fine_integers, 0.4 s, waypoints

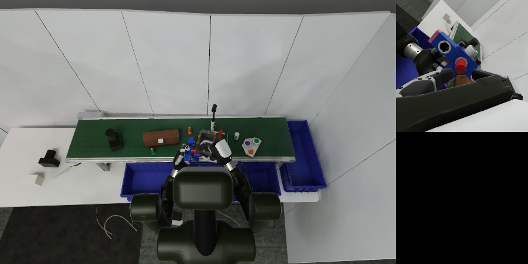R 313 14 281, 18 92 -34, 73 11 68, 27, tips -5 124 171, -8 170 176, -15 118 112, -34 121 109, -54 124 107. L 330 103 247, -5 -25 97, 97 -24 -1, 22, tips 5 131 166, 8 174 170, 20 125 109, 38 127 108, 58 129 106. Camera -161 9 1270, 51 2 -86, -1 -100 -2
31303,1356,28081,-10817,-20729,-15711,2730,-524,12365,17092,-761,16976,17649,-1490,11836,11152,-3417,12082,10908,-5397,12369,10740,32958,10297,24734,2258,1950,-17995,2223,546,13078,16619,767,17377,17024,1953,12490,10857,3818,12662,10836,5774,12912,10568

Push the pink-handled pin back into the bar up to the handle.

31896,-2036,24465,-10020,-23899,-14168,3399,-514,12423,17067,-757,16894,17624,-1490,11836,11152,-3417,12082,10908,-5395,12369,10731,33699,13645,22989,4497,4244,-17665,0,546,12954,16677,756,17260,16989,1953,12490,10857,3818,12662,10836,5774,12912,10568
